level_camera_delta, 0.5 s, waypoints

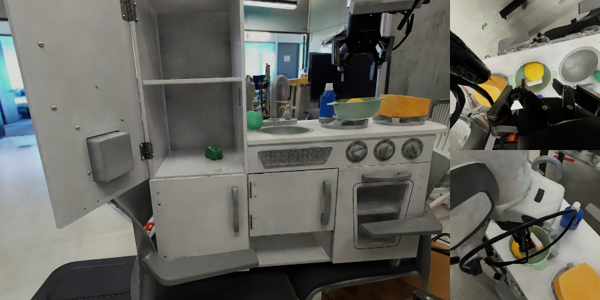R 355 -8 691, 2 99 12, -99 1 14, 68. Camera 215, -1 24 97, 100 5 0

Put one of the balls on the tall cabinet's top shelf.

R507565507494511505501
